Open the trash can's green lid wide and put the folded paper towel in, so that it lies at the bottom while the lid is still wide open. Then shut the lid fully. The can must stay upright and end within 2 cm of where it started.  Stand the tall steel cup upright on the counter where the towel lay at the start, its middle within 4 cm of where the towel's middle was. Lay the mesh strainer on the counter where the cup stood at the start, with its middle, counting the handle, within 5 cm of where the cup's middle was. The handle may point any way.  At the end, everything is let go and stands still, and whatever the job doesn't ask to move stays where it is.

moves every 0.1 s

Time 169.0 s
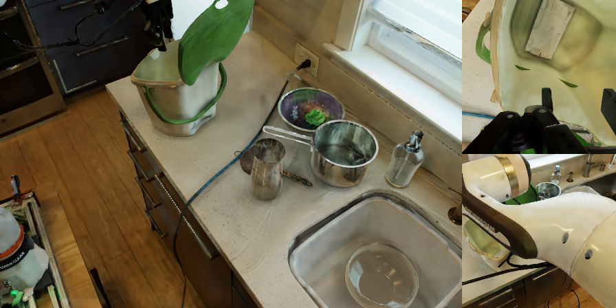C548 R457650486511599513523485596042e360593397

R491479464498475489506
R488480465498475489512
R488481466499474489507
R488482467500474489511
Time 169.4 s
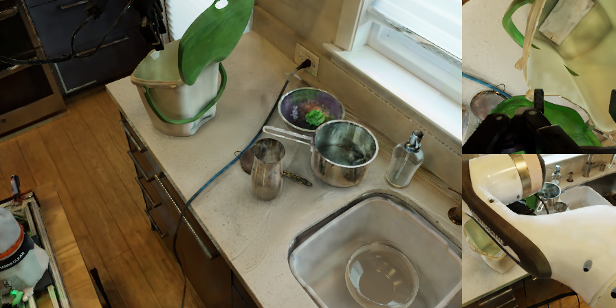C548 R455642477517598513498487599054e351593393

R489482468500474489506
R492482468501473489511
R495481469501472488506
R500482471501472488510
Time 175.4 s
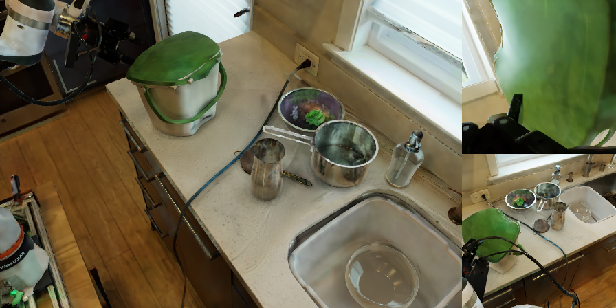C548 R436669501588546491457587523085e345595401

R494502497
R497501497
R500500498
hold
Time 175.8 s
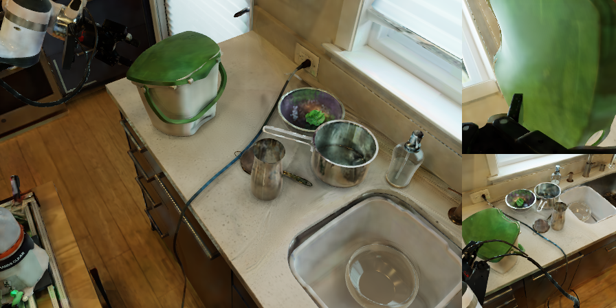C548 R434670500589545490458588523085e343595400

hold
R502501501
R502501502
R501501502
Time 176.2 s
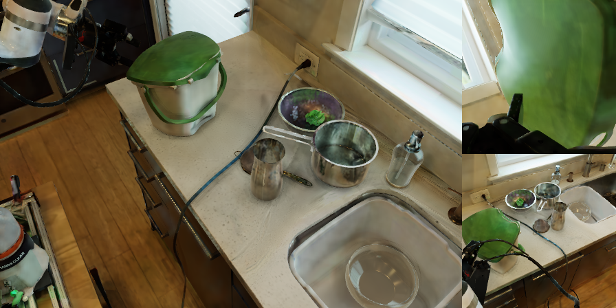C548 R435669500589545490458588523085e343595400

R500502503
R500501502
R500501502
hold
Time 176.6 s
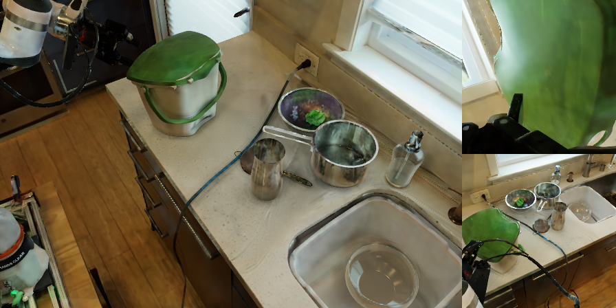C548 R435670500589545491458588523085e343595400

hold
R493482490499500501489
R486463480499500501489
R493451467500500503488
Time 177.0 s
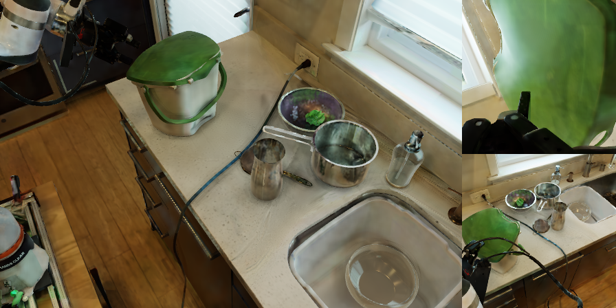C548 R434666499587549490455586524074e340595397

R501446456500501504500
R514457452501501507500
R523471452500501509500
R529484456500501511500
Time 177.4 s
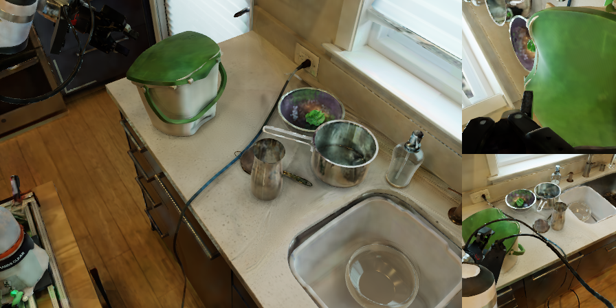C548 R438653486583555490449581527070e330597387

R523494468499501509500
R523497471499501510500
R523498471499501511500
R526496468499501512500
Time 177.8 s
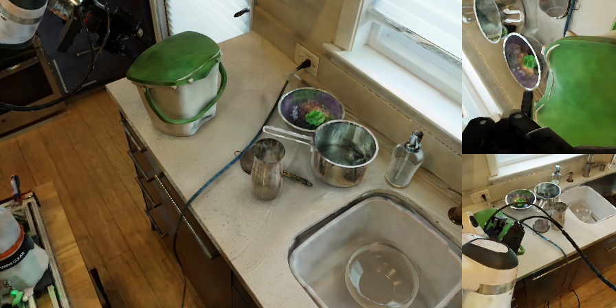C548 R446650477576564489441575530070e331597383

R520496475499500509500
R522497476499500509500
R523498476499500510500
R527498473500500512500
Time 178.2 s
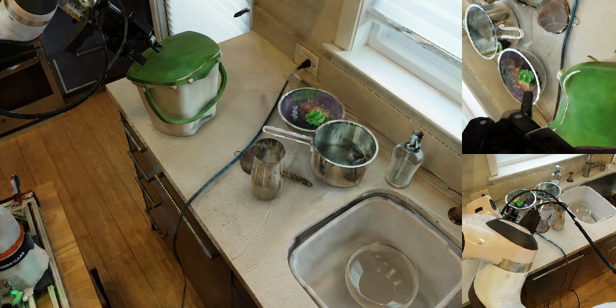C548 R453649468570571489435569533070e333596381

R533499472500501513500
R536501472500501514500
R537504475500501514500
R539509477499501514493
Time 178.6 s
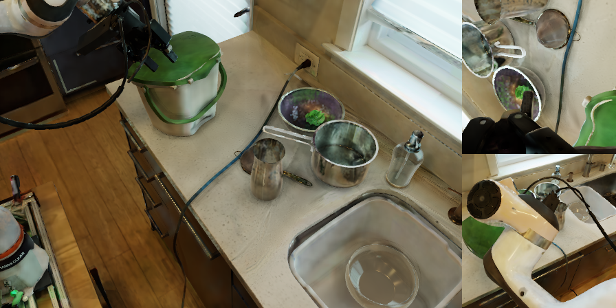C548 R462648458561579490428560537070e337595380

R540512477499501514493
R541514477498501515495
R531512484498500511500
R532513484497501511494
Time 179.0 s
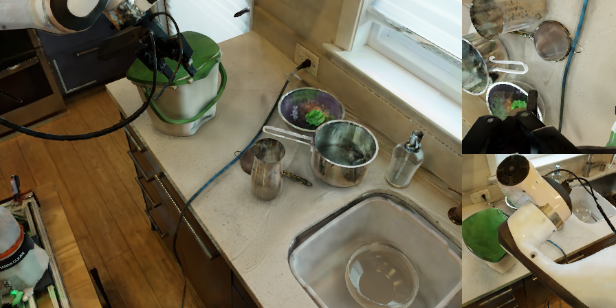C548 R472651451553585492423551539063e343594381

R533516483497501512494
R537518479498501513495
R532516482497501512500
R534518481497501512495
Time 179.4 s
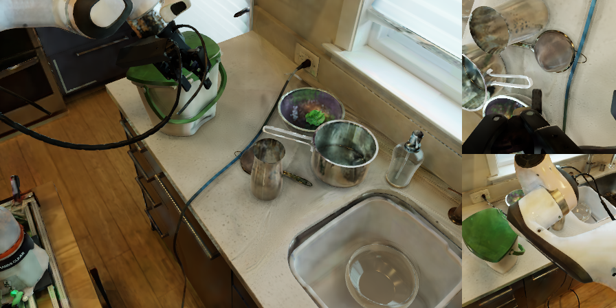C548 R481655444544589493420543541057e352593384

R535520482497501513495
R538522481498501514500
R533519484498501512500
R535520483498501512494
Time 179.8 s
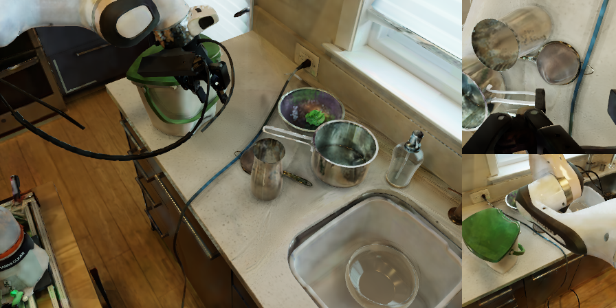C548 R491660439536593493417535543052e361593387

R535521483498501513494
R536522482498501513495
R532519485498500512500
R530519486498500511494
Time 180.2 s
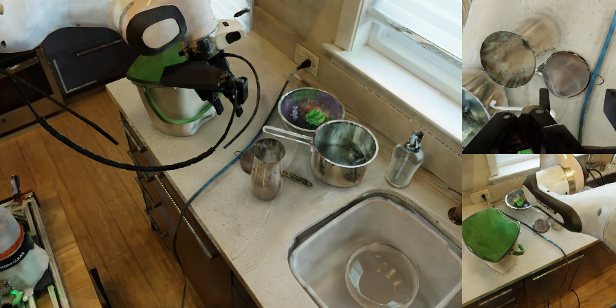C548 R499664433528596494415528545046e370594390

R525517489498500510494
R522515490498500510494
R519513491498500509500
R516512492498499508500
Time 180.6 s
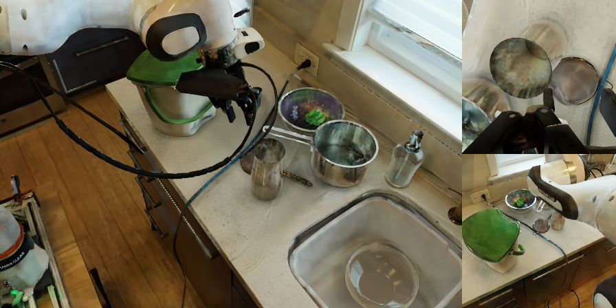C548 R505667430523597494414523546040e377595392

R514511494498499508500
R511511494498499507500
R510510495498499507500
R509510495498499507500
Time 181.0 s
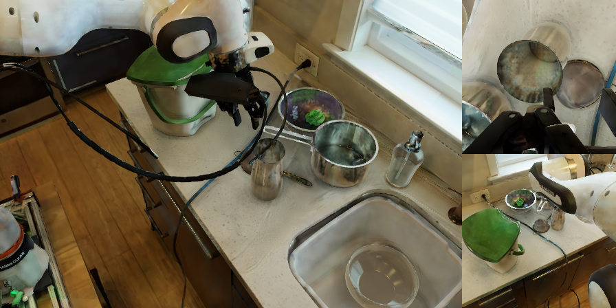C548 R509669429520598494414521546040e381597394

R509510494499499507500
R507509495499499506500
R505508496498499505500
R503507498498499505500
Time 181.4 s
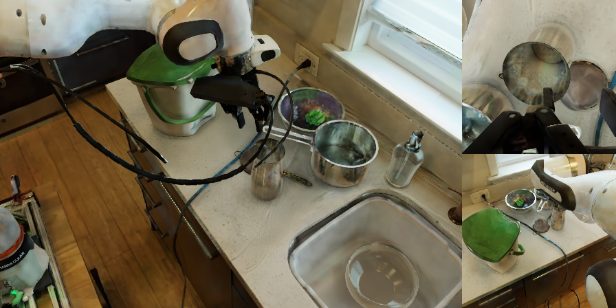C548 R510670428518598494413519546040e384598394

R501507499498499505500
R500507499498499505500
R500507499498499505500
R501506499499499504500
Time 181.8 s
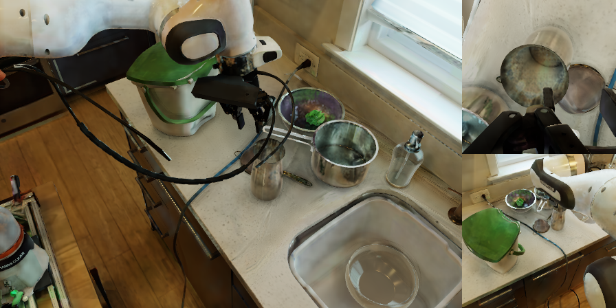C548 R510670427516598493413517546040e385598395

R502504500
R501502500
hold
R499499501
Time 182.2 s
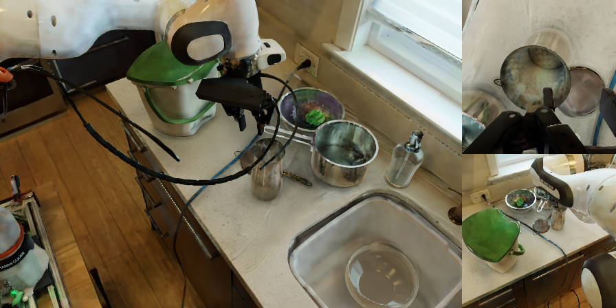C548 R511672427514599493412516545040e387599395

R498498501
R498499500
R498499500
R498500499
R498500499
R498500499
R498500499
R501514501
R503529503
R505537504
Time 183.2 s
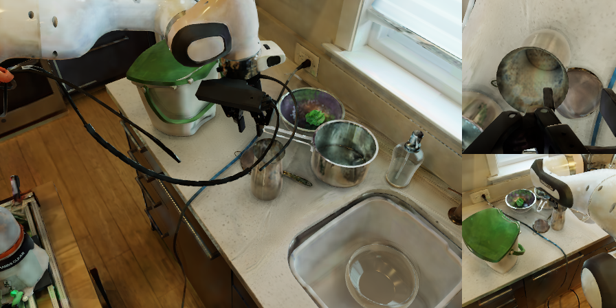C548 R511674427513599493412515545040e388599395

R509545504
R511547503
R510535502
R509532501
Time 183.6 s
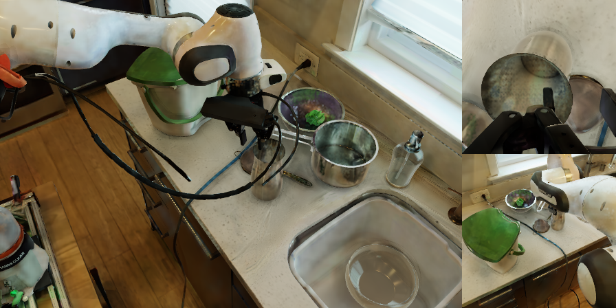C548 R512685428512599492411514544040e390601396

R509527500500501497500
R508523500500501497500
R507517500500501497460
R506511500500501497460
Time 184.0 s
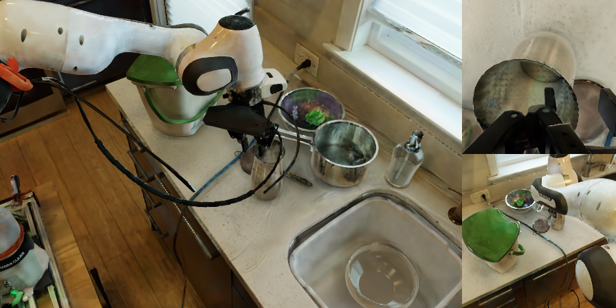C548 R513691428512599492411514544033e392602397

R505506500500501497463
R505504501500501497472
R505504501500501497481
R504504500500501498490
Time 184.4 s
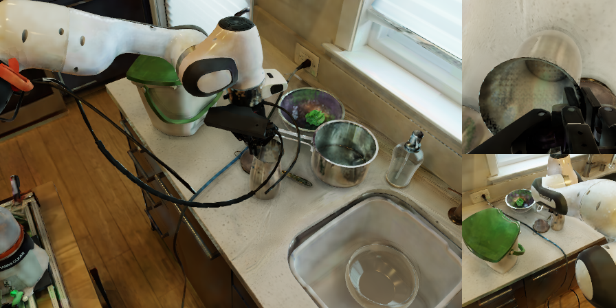C548 R514691428513599493412515544006e392602397

R502505500500501499494
R501505500500501499494
R500505500500501499495
R499506499
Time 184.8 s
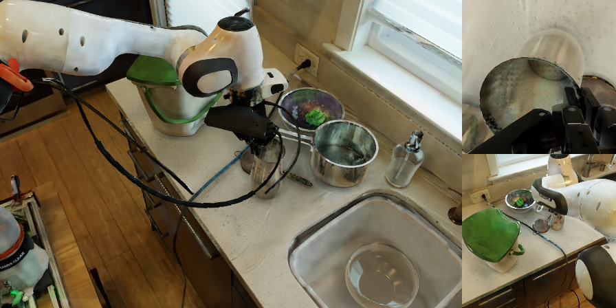C548 R514691428514599493412516545006e392602397

R499506499
R498506499
R498506499
R498492499
R498478499
R498478499
R498478499
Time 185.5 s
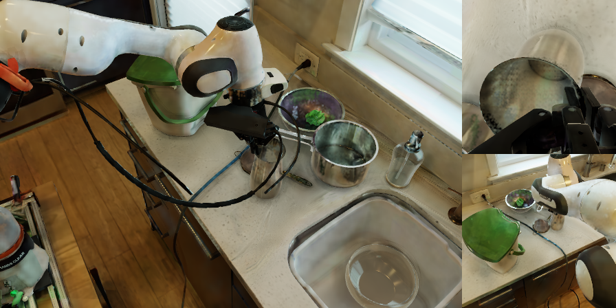C548 R515691428515599494412516545006e392601397

R498479499
R498480499
R498483499
R499489500
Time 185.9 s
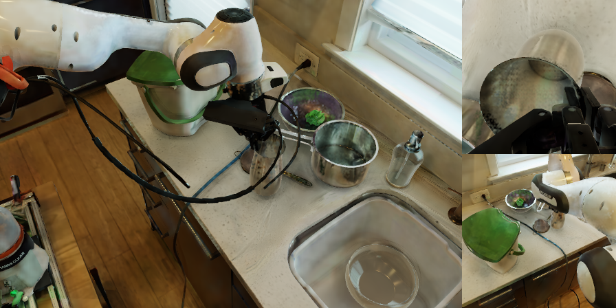C548 R514686428515599493412516546006e391601397

R500496500
hold
R501504500
R502504499
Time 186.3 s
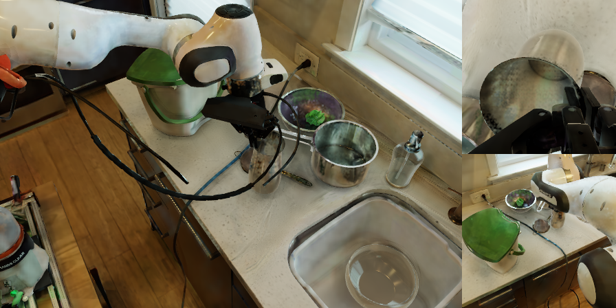C548 R514685428514599493412516546006e391601396

R502504499
R502503499
R502503500
R502502500
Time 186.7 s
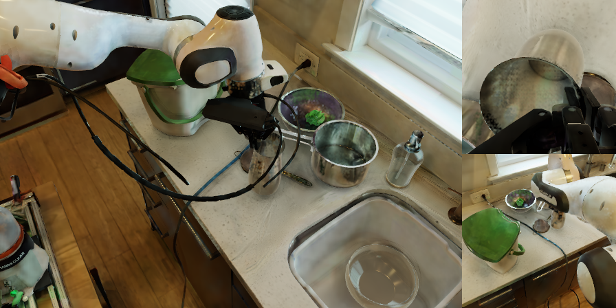C548 R514686428514599493412516546006e391601397

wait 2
R502499500
R487499496
R473499492
R463499489
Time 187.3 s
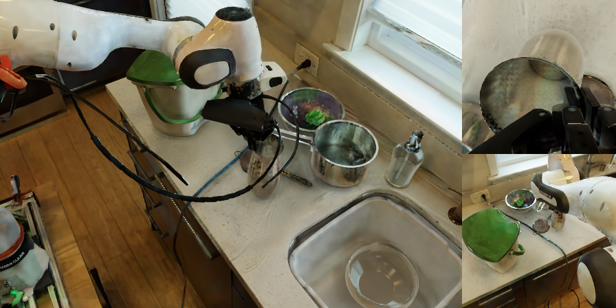C548 R512686427513599492412515545006e389600396

R451498486
R444497484
R443497484
R445499484
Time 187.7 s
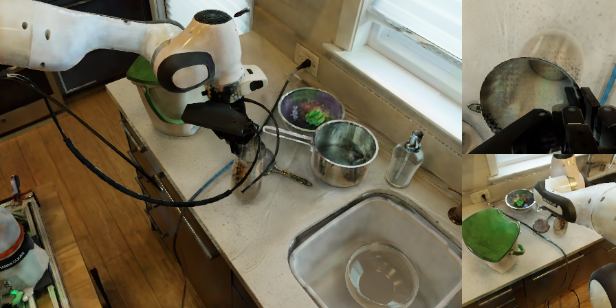C548 R500686424513599492411515544006e380596393

R449500486
R455501488
R464501491
R472505493501502498495
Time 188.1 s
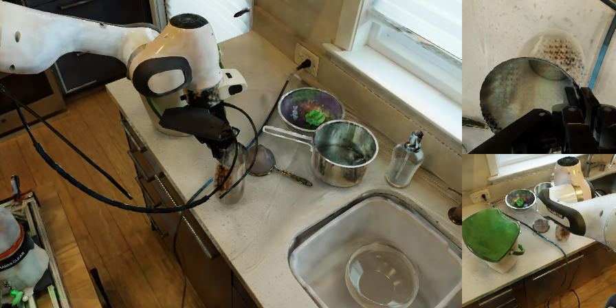C548 R490686420512599492411514543006e371594389

R478508495501502498495
R483511496500502498495
R486509497500502497495
R489509498500502497495
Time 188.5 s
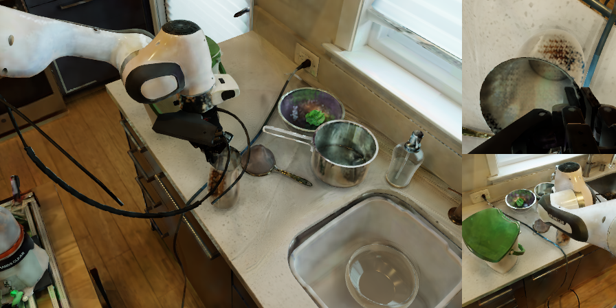C548 R487689419512599492411515543006e368593388

R491508499501502497495
R492508499501502498495
R493508499501503498495
R494506499501503498495
